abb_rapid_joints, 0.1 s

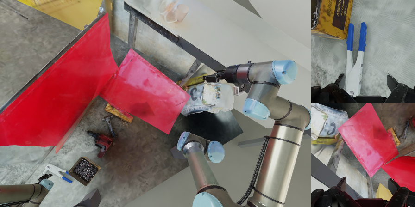R joints 45 -127 111 -96 -70 -41, 377 -459 863, 48 1 -88, -1 100 1, 88. L joints 125 -11 120 -195 -114 -2, 275 629 72, 16 -38 -91, -60 70 -39, 87. Camera 228 62 1422, 20 -32 -93, -43 -88 21
T_ROB_R: MoveAbsJ [45.2,-126.7,111.0,-95.9,-70.2,-40.5], vmax, fine, tool0;
T_ROB_R: g_MoveTo 87.6;
T_ROB_L: MoveAbsJ [125.5,-10.7,120.4,-194.9,-113.9,-2.0], vmax, fine, tool0;
T_ROB_L: g_MoveTo 87.4;

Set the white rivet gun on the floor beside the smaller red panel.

T_ROB_L: MoveAbsJ [112.7,-8.3,120.0,-199.0,-103.9,-13.0], vmax, fine, tool0;
